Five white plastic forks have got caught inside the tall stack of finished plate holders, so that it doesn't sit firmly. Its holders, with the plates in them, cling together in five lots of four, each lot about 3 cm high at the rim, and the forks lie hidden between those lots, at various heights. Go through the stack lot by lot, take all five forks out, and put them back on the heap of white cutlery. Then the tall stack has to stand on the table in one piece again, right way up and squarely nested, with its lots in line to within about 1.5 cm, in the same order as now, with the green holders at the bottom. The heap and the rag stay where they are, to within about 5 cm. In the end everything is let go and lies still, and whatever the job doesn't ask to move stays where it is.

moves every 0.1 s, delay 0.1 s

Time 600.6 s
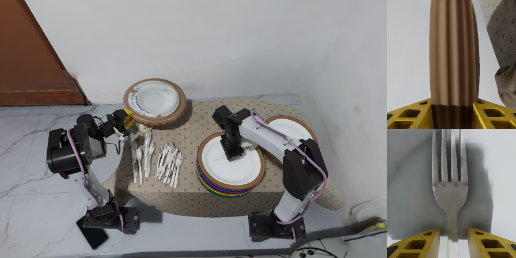C559 R541717355502600498532498405020 L443705395575507565497600494029

R499501500499500500490
R500501499499500500491
R500501499499500500493
R500501499499500500495
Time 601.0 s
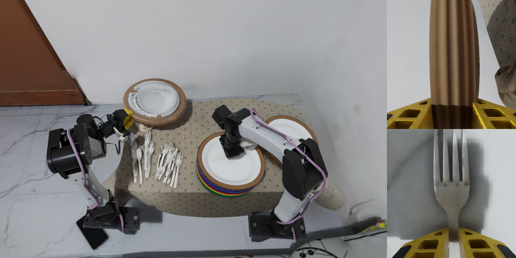C559 R541717355502600498532498405008 L443705395575507565497600494029

R500501499499500500495
R500490499499500500495
R500480499499500500504
R494462498500498501500
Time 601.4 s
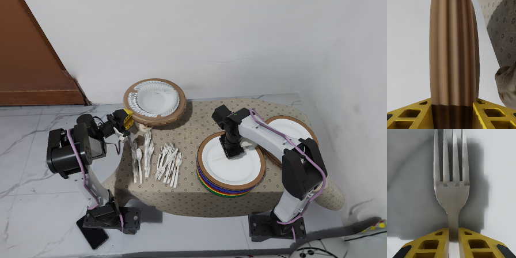C559 R541716356503600497532496405008 L443705395575507565497600494029

R489445497501496501500
R476452494502490502500
R468469488501485501500
R472487484499485499500
